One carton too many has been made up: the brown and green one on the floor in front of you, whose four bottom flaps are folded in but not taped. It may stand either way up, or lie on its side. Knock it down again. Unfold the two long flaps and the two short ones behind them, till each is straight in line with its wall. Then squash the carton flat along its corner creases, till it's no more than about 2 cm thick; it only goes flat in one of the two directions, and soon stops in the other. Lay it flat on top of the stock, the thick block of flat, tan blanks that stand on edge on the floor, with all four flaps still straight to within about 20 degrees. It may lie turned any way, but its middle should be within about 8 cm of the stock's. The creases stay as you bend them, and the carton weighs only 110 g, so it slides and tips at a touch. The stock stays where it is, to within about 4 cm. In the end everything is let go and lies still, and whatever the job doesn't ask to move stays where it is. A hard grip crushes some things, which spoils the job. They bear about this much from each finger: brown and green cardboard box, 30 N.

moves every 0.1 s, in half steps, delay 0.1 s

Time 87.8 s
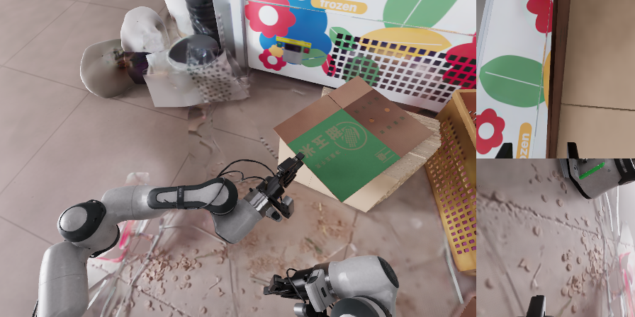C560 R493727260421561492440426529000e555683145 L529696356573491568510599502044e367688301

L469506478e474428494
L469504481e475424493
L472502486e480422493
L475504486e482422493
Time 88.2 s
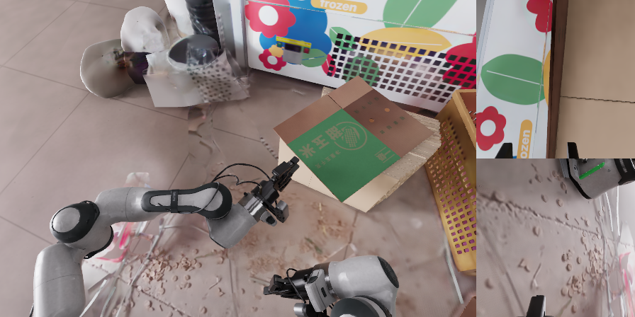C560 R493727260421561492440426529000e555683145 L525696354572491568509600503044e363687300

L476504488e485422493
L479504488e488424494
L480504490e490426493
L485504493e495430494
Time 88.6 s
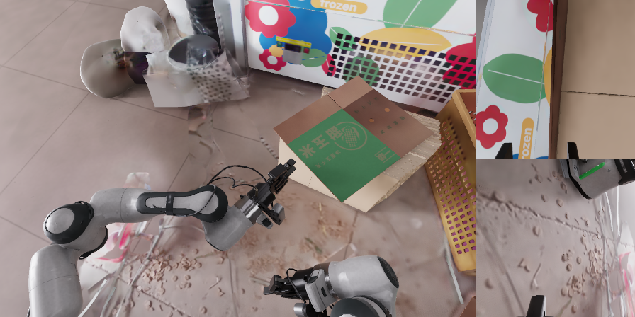C560 R493727260421561492440426529000e555683145 L523696352572491568509600503044e360685300

L489504495e499432496
L494504499e505436496
L497504500e506438498
L497504500e508440497
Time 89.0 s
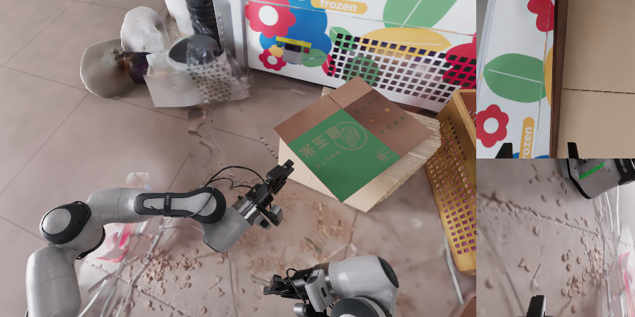C560 R493727260421561492440426529000e555683145 L522696352573491568509600503044e359684300

L497504500e508440497
Le508442497
L500496500e508446497
L503492500e508454497
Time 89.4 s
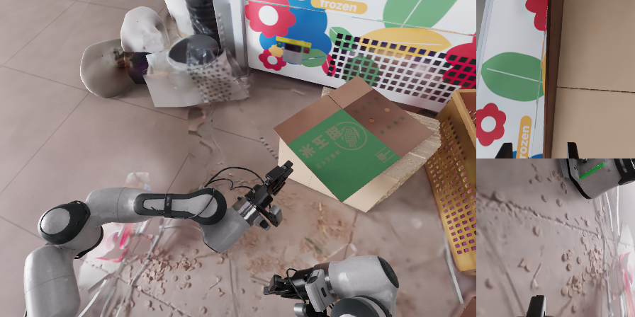C560 R493727260421561492440426529000e555683145 L521698352572492569509600503044e359681299

L503492500e506464498
L504496499e507474500
L504502499e507484500
L504506499e506490501
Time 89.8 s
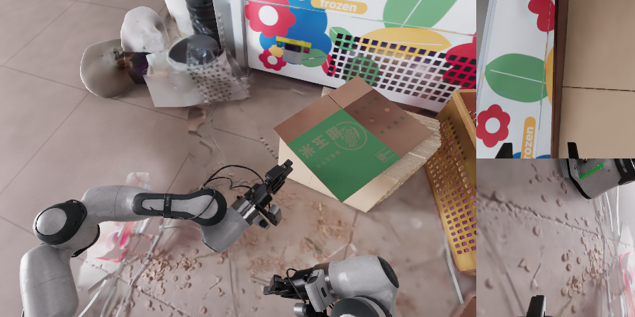C560 R493727260421561492440426529000e555683145 L521696352573491568509600504044e359678299

L503506500e504492499
L501504502e503492500
Le503492500
L500502503e502492499
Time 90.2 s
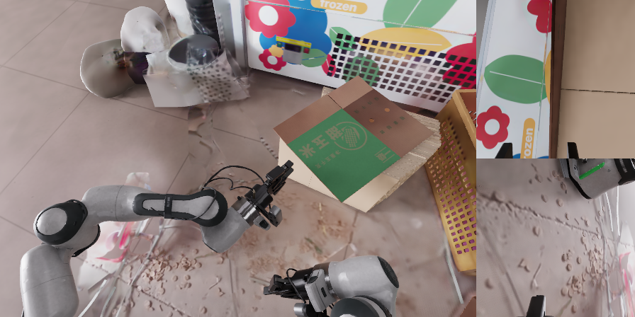C560 R493727260421561492440426529000e555683145 L521697351573491568509600504044e359678299

L500502503e502492499
L500502503e502492499
Le502492499
Le502492499
Le502492499
Le502490499
Le502488499
Le502486499
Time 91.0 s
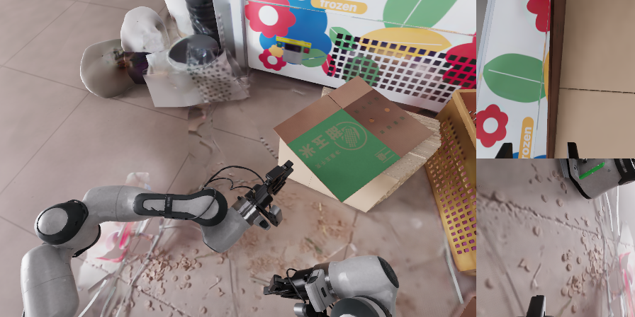C560 R493727260421561492440426529000e555683145 L521697352573491568509600503044e359678299

Le502484499
Le502482499
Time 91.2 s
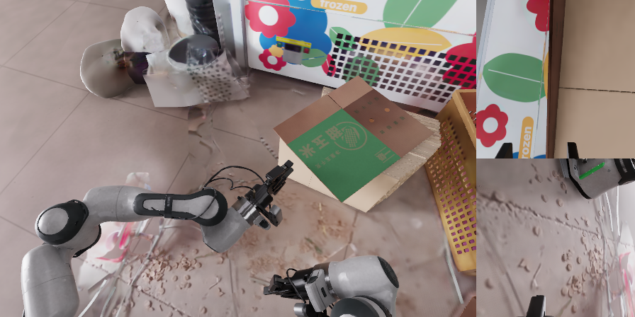C560 R493727260421561492440426529000e555683145 L521697352572491568509600503044e359679299

done
